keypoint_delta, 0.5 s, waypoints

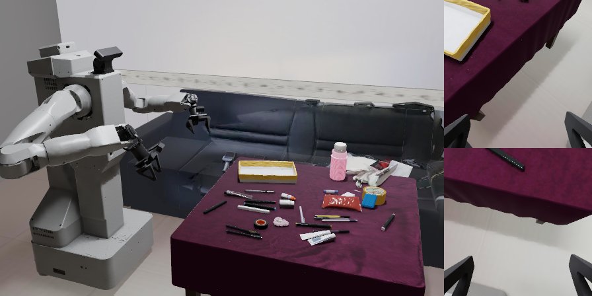R -282 698 1589, 56 83 -4, -10 2 -99, 89. L -118 691 2173, 29 65 -70, -93 0 -38, 89. Base. Head 0 40. Camera 880, 0 34 94, 100 0 0

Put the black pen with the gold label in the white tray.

R496483482502503491490501493 L500498500500500500500500500 B500500500
